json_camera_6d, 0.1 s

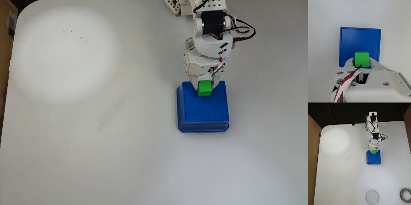R 107 -35 565, 3 59 81, -100 6 0, 23. Camera 610, -3 -33 -94
{"arm": {"position": [0.107, -0.035, 0.565], "rotation": [0.053, 0.805, -0.591, -0.998, 0.063, -0.004], "gripper": 0.023}}

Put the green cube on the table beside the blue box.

{"arm": {"position": [0.110, -0.036, 0.564], "rotation": [0.053, 0.805, -0.591, -0.998, 0.063, -0.004], "gripper": 0.000}}
